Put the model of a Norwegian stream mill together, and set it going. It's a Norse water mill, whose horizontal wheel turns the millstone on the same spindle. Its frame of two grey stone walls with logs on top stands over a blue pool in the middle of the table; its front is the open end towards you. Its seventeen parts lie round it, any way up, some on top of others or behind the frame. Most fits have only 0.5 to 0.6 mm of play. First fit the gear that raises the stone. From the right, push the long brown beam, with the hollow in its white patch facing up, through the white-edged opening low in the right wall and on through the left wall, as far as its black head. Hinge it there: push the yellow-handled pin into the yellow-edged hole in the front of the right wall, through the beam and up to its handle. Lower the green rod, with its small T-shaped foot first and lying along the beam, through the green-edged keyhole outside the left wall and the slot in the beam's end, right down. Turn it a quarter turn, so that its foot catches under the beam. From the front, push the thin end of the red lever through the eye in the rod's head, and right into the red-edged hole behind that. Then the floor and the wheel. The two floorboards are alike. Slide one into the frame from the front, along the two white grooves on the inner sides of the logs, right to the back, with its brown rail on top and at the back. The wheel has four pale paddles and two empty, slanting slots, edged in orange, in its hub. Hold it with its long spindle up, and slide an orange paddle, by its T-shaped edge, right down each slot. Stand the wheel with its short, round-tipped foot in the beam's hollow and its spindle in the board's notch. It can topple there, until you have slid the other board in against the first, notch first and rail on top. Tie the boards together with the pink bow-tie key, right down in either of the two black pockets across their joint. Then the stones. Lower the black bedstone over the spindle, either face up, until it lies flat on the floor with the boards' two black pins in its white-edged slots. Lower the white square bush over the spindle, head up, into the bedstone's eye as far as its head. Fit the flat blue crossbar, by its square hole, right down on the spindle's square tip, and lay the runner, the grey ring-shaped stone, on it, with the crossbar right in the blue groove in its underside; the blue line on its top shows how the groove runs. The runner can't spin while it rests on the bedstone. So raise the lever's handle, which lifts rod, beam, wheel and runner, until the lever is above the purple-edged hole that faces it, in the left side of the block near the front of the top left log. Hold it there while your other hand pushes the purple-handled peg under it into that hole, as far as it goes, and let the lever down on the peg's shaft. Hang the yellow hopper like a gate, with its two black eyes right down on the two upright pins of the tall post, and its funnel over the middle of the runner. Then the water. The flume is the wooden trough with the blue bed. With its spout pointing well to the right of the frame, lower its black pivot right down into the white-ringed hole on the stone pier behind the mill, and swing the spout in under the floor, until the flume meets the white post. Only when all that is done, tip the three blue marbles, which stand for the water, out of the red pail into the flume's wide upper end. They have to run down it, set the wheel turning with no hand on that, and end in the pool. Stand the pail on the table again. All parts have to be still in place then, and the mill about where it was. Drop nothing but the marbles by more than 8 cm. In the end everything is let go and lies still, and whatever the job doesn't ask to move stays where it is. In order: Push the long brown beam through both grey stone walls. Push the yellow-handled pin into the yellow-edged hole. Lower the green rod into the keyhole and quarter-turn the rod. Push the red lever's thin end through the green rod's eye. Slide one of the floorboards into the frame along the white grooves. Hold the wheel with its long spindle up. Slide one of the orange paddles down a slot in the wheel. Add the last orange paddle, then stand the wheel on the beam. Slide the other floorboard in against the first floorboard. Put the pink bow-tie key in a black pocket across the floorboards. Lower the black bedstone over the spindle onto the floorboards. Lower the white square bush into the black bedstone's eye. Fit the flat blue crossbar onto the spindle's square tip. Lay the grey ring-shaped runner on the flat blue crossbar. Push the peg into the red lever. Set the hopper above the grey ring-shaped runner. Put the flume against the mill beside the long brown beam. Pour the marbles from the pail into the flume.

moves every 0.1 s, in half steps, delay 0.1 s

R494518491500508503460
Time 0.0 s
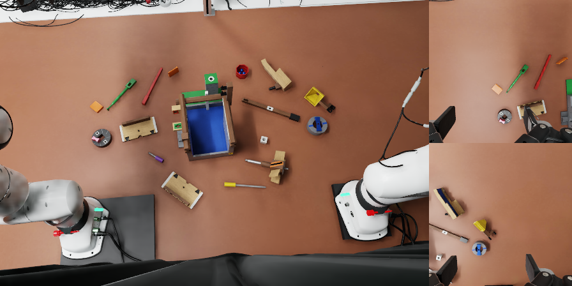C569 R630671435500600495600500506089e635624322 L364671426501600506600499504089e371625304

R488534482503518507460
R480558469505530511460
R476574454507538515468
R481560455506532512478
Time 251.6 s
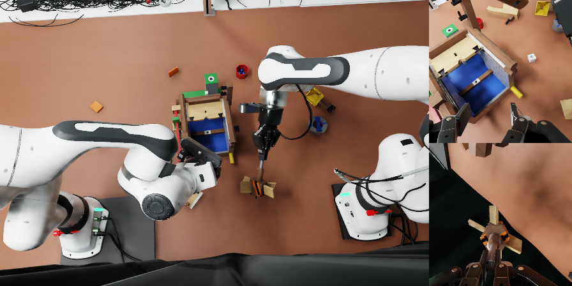C569 R537734323488557419570563533013e619624315 L490729325527578556583511445056e367623287

L429500535493526507500
L444498527492522504500e425512496
L443496528493522503500
L440498529494524505500
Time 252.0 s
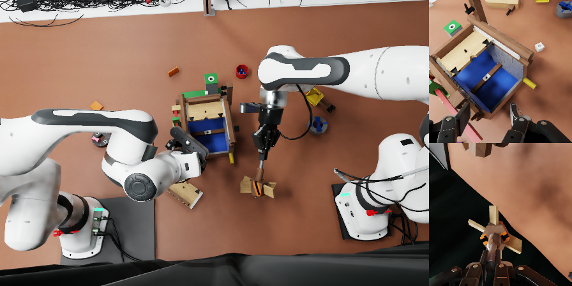C569 R537734323488557419570563533013e619624315 L480731331527582551576515437056e356624289

L432500538494526505500
L449498527493522503500
L445496530493522503500
L441496532493526503500
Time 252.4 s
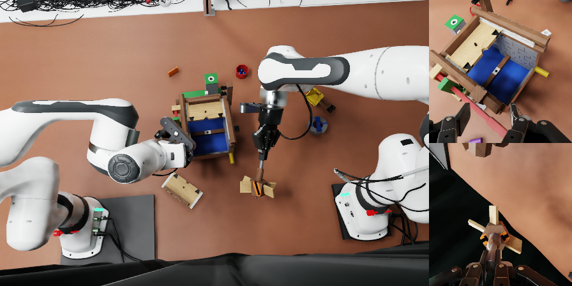C569 R537734323488557419570563533013e619624315 L470732337526585546569517429056e346627289

L433498539493528503500
L449496530496522499500
L448494532496522499500
L444496534497524500500
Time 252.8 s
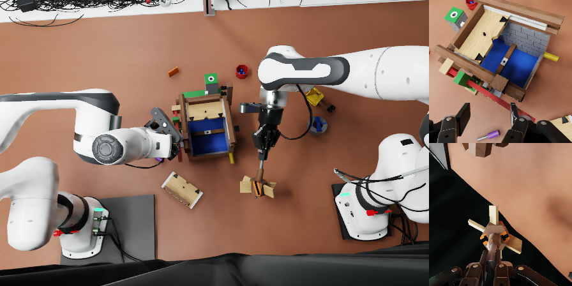C569 R537734323488557419570563533013e619624315 L460734342527588540560518422056e336631290

L436498543496526502500
L449496537497520500500
L445496540498520499500
L438498542499522502500
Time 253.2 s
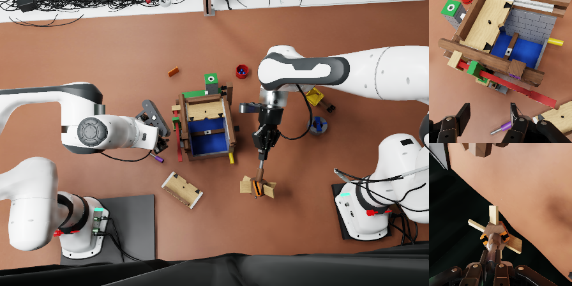C569 R537734323488557419570563533013e619624315 L451736347528590534550517415056e327636289

L427500551499524504500
L440496543500518503500
L438496547500520503500
L432500548502522504500
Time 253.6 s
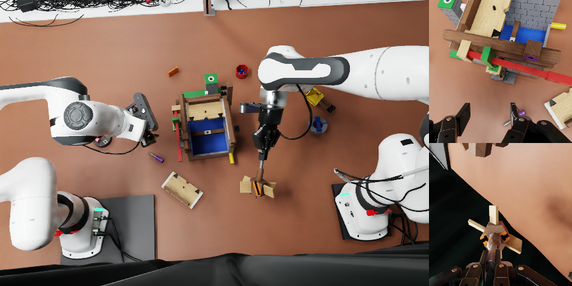C569 R537734323488557419570563533013e619624315 L442738353529591529540516410056e319642288

L422504555501524506500
L437500548502518504500e452548488
L436498553502518504500e454548489
L431498559502520504500
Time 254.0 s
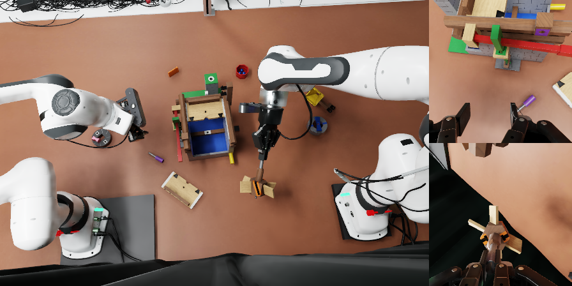C569 R537734323488557419570563533013e619624315 L433741357530593523528514405056e312648286

L420502571503522507500
L433496568504516505500
L429498570504516505500
L423502571504518505500
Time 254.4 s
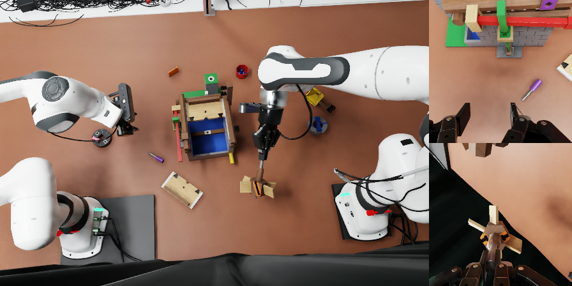C569 R537734323488557419570563533013e619624315 L424743362530594517517512402056e307654286

L414508577503522507500
L428502567504516505500
L426504567502516504500
L422506569502518504500
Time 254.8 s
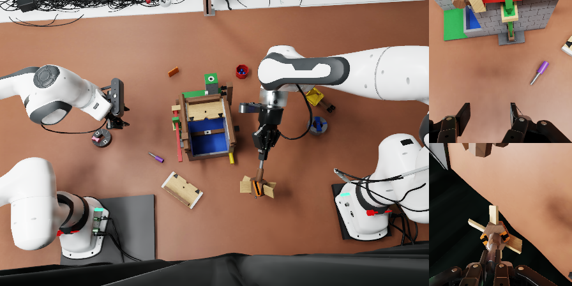C569 R537734323488557419570563533013e619624315 L415746368530595512505511401056e305658286

L410510576501520506500
L426504567502514504500
L427506569502516504500
L424510569499518504500
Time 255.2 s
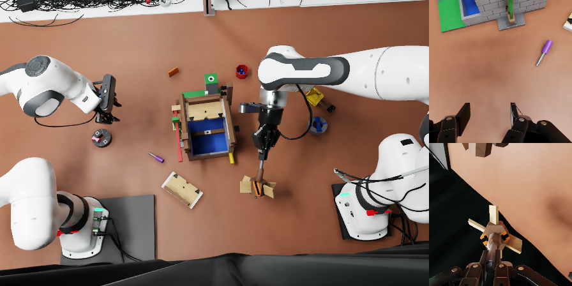C569 R537734323488557419570563533013e619624315 L405750374529595508494510401056e302661286

L415516575499522504500
L431508566499516504500
L430510568500516503500
L426514570499518502500
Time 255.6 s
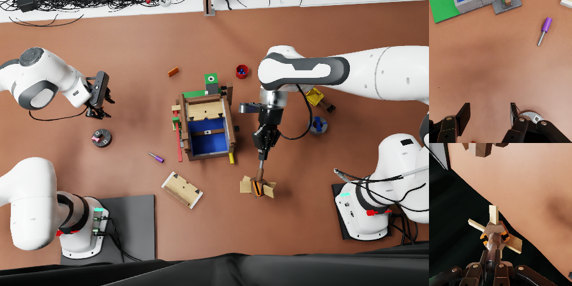C569 R537734323488557419570563533013e619624315 L396754379529596503482508402056e301664288

L415520575498522503500
L428512567499516502500
L427514569499516502500
L423518571499518502500
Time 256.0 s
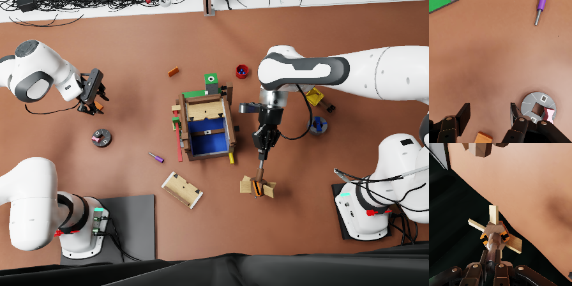C569 R537734323488557419570563533013e619624315 L387758385528596497471506405056e300668292

L414524577498520503500
L427516569499514502500
L427520569499514502500
L423526571499518502500
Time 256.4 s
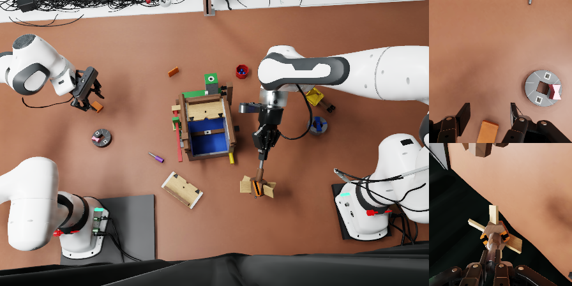C569 R537734323488557419570563533013e619624315 L379763391527596492460504408056e299671297

L414534574499520502500
L426524567499514502500
L429528565499514502500
L433530563499514502500
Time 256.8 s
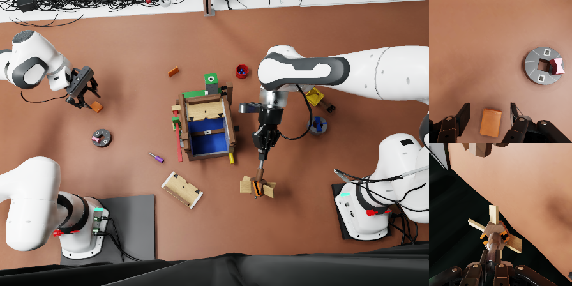C569 R537734323488557419570563533013e619624315 L372770395527595486450502414056e299675303

L432532562500512503500
L435528562500510503500
L443516553502504504500
L448512549504504505500
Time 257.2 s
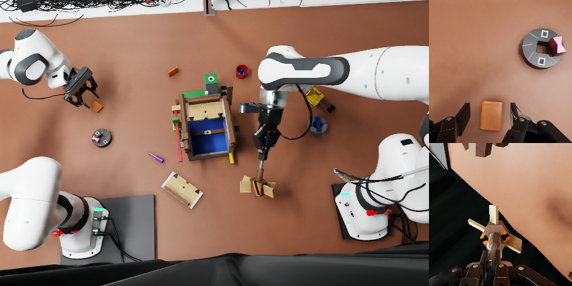C569 R537734323488557419570563533013e619624315 L367776399527594481442500419056e299679308

L452510544504502505500
L453512543505502506500
L453512543505502506500
L453512543505500506500
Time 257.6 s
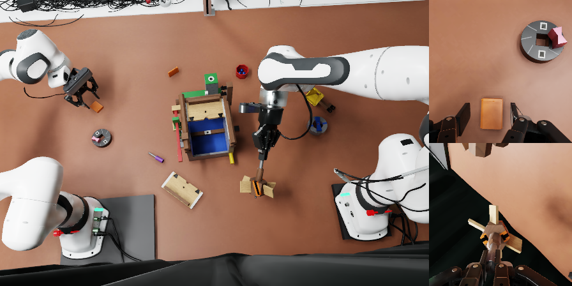C569 R537734323488557419570563533013e619624315 L366779400527594479439500421056e299681310

L452510544507500507500
L450510543507500507500
L450506543506500509500
L451502541506498509500
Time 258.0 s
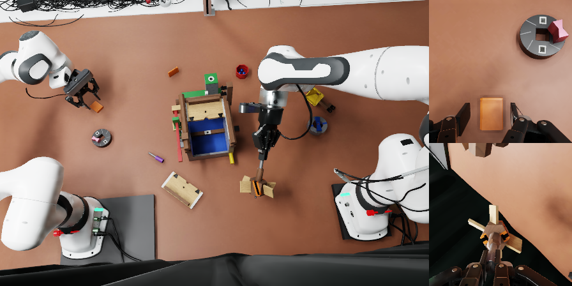C569 R537734323488557419570563533013e619624315 L366782400528593477436500423056e299683312

L454496541506496509500
L454494541507496510500
L454492541509494509500
L452492540509494509500
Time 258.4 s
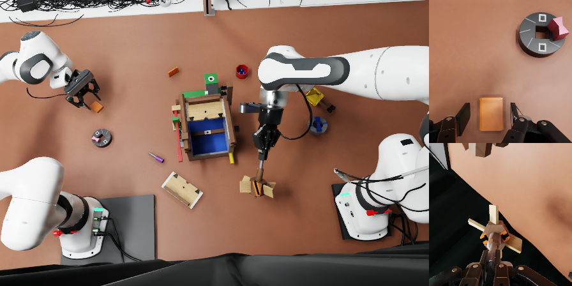C569 R537734323488557419570563533013e619624315 L365783401527593477435500424056e299684313

L461490534507494507500
L475490522504496505500e504490501
L490492510
L497494500
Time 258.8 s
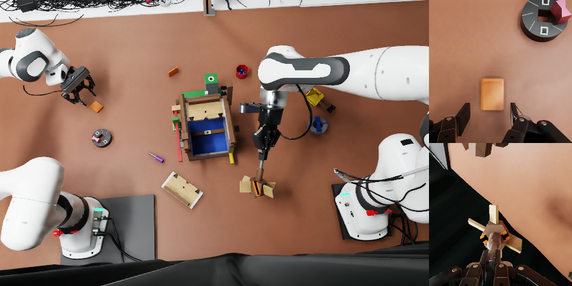C569 R537734323488557419570563533013e619624315 L360782405525595481437500422056e299684313

hold
hold
hold
hold
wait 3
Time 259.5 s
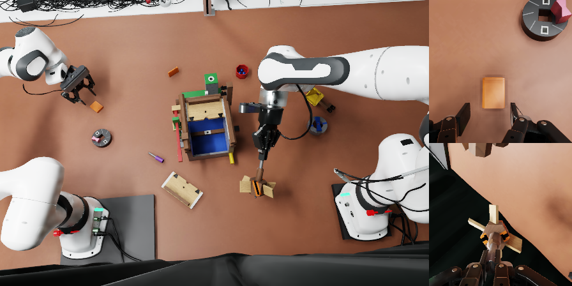C569 R537734323488557419570563533013e619624315 L360782406525595481437500422056e299683313

hold
L502500497
L502502497
L504502498
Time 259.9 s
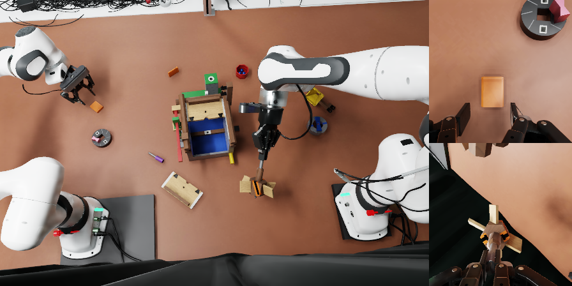C569 R537734323488557419570563533013e619624315 L360782405524595481437500422056e299682313

hold
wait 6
L500506503
L500512503
L504522501
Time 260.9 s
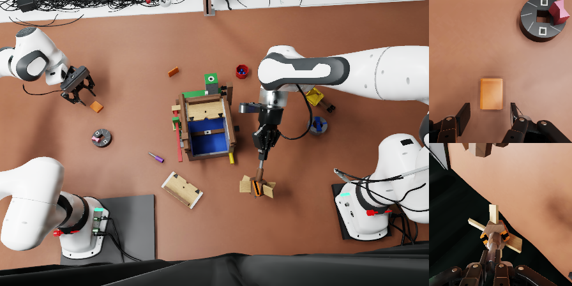C569 R537734323488557419570563533013e619624315 L360782405524595480437499422056e299682313

L506528502
L509530504
L509530504
L508526506
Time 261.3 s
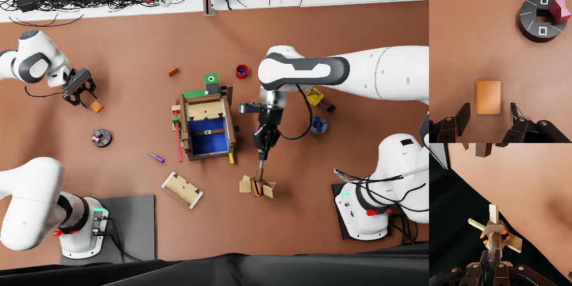C569 R537734323488557419570563533013e619624315 L361785403524595478437498422056e300683314

L507524507506500499500
L507524507506500499500
L506522509507500500500
L507522510507500500500
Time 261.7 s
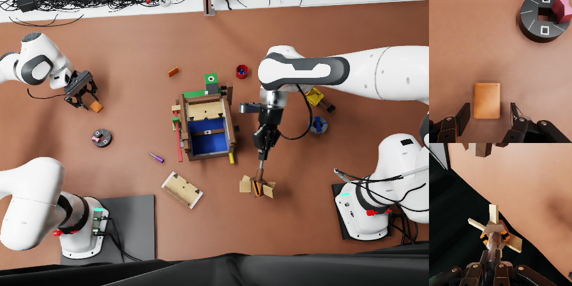C569 R537734323488557419570563533013e619624315 L361788403524594477437497422056e300683314

L509522509508500499500
L509518509507500497500
L507514510507500497500
L508512513507500497500
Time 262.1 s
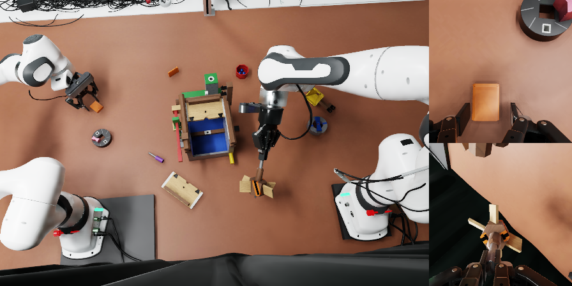C569 R537734323488557419570563533013e619624315 L361790402524595478438497422056e300684315

L508510513507500497500
L508510513507500497500
L509508509
L508506506
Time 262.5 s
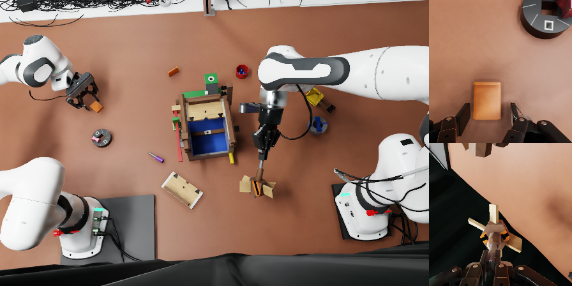C569 R537734323488557419570563533013e619624315 L361790403524595479437499422056e300685315

L505504503
hold
hold
L496496499
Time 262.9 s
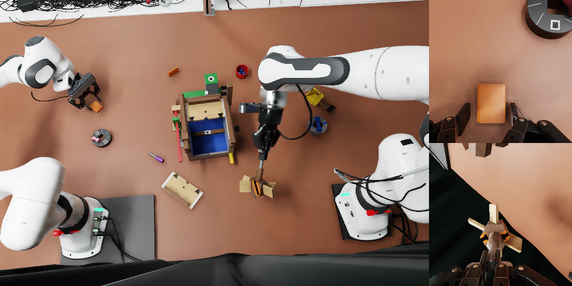C569 R537734323488557419570563533013e619624315 L363791404525595480437500422056e299687315

L496496499
L497496500
L500496500
L500496500
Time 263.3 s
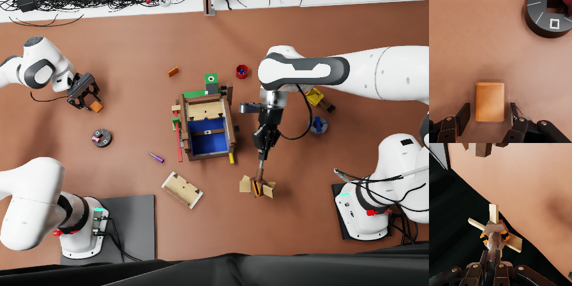C569 R537734323488557419570563533013e619624315 L362791404525595481438500422056e299687314

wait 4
L500502497
L500504497
L500504497
L500504497
L500504497499500502460
L500504497499500502460
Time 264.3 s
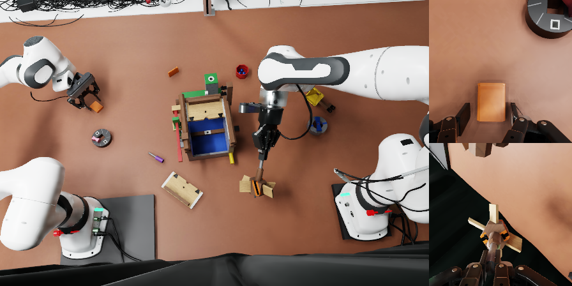C569 R537734323488557419570563533013e619624315 L362791404525595481438501422055e299687314

L500504497499500502460
L498502499499500502460
L498504499499500502463
L498504499499500502463
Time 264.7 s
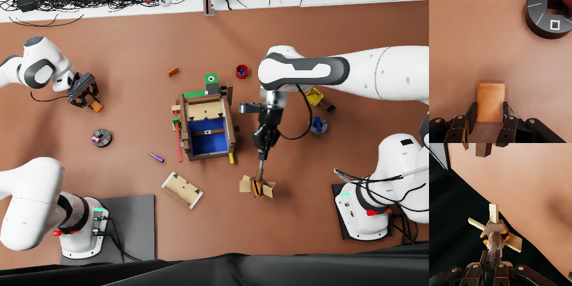C569 R537734323488557419570563533013e619624315 L362791404525595481438501422037e299687314

L498504499499500502463
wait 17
R489486509507506497490 L498484499
R477472518513510495490 L498464499
R461448531525518493490 L500434497504498505490
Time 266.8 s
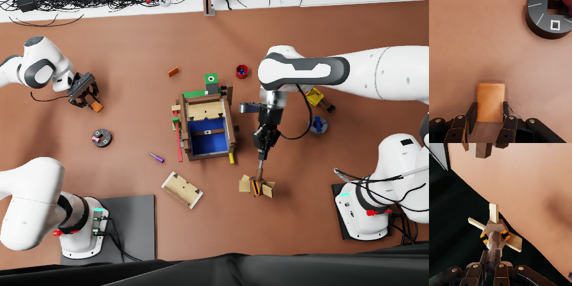C569 R537734323487558419570562534013e620624315 L362791404525595481438500422037e299686314

R447426541531522490490 L502406497507494507490
R437404548536528491490 L515376482514488512490
R431394552537534492490 L527360465520482517490
R430392554539536493490 L548356443525478520490
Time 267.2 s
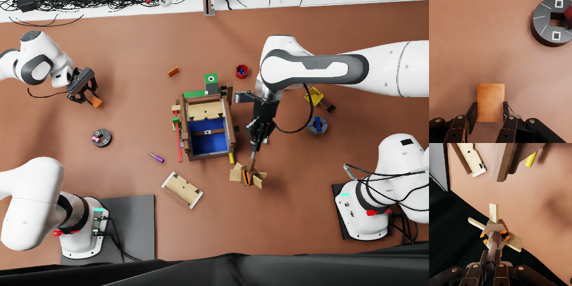C569 R529726330483571431577553536013e628623316 L365781405523596486441502419037e299681311

R432396555540538492490 L562362429530474524490
R432400555540538492490 L577374422533474526490
R431406556541540494490 L582384418534472524490
R428410557541540494490 L586394419537472524490
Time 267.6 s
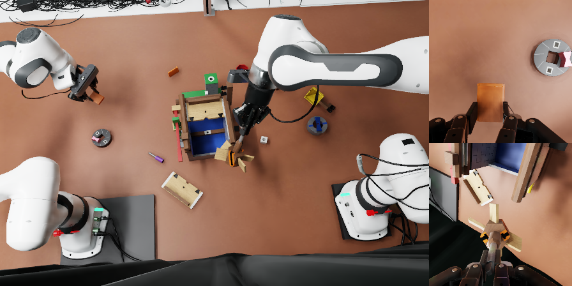C569 R519711338475584452584544532013e637623315 L376760397514599502451508413037e301668299

R427412559540540496490 L588398420538472522490
R427412559540540496490 L590402421537472521490
R426412560538540498490 L592404425538472519490
R436428553533534499490 L581416437536476515490
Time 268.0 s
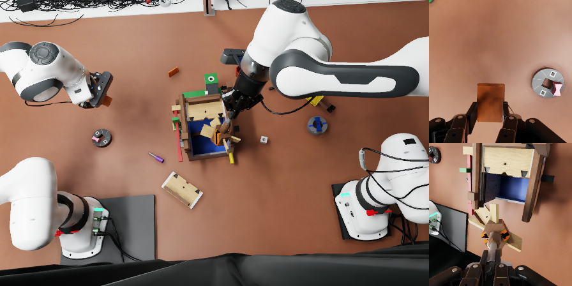C569 R509697346469592475590537524013e638622313 L391744386501598521462520409037e307656289

R443446546526528498490 L568428445530478514490e547444455
R451462541521524498490 L553438452526480511490e541452463
R460478533516518499490 L531454463517484510490
R469490522511512498490 L533454460516484509490
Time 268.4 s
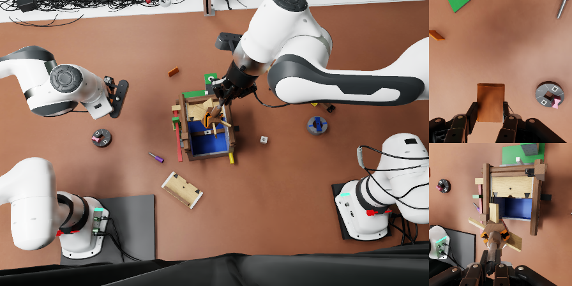C569 R503687351466594491592535516013e636622311 L404733379493593537470533411037e313648285

R477498515506508499490 L538450456515482506490
R482502512504506498490 L547444450517482507490
R486502510503506500490 L540452457514484508490
R485502507 L546454456514486508490
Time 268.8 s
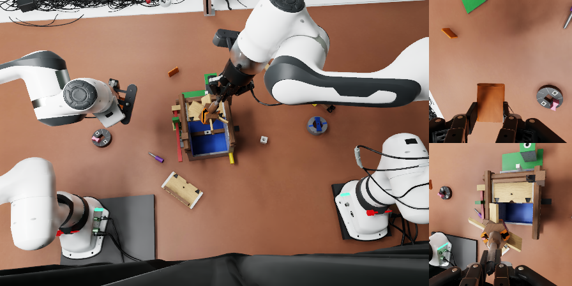C569 R501686353466594494593534514013e635622311 L411726374487588545475541412037e317643284

R485502507 L550452457517484507490
R487502505 L557444454519482508490
R490502503 L548448463515486506490
R493502503 L551446463515486506490
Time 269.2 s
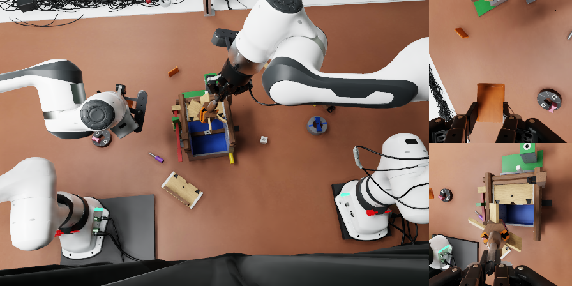C569 R500686354466594496593534513013e634622311 L419720368482583553479550416037e323639284

L554446462517484507490
L560440457519482508490
L551450463514484508490
L557450462517484507490
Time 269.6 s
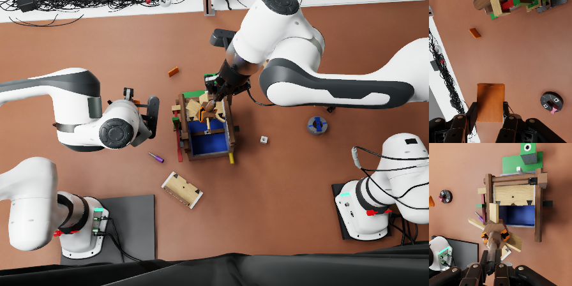C569 R499686354466594496593534513013e632622311 L427713363478576561483558421037e331634285

L559450461517484507490
L564444457520482507490
L554454462514484508490
L558454460515484506490
